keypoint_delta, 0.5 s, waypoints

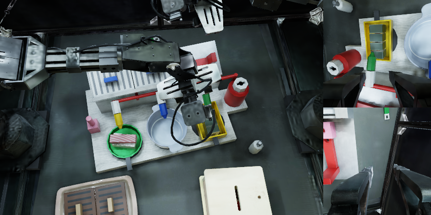R 74 544 517, -25 90 37, -22 -42 88, 29. L 83 642 335, 33 94 7, -93 33 -17, 37. Camera 805, -2 91 42, 100 2 0

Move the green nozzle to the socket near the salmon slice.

R500498501499500502499499502 L515512511504501502513494493
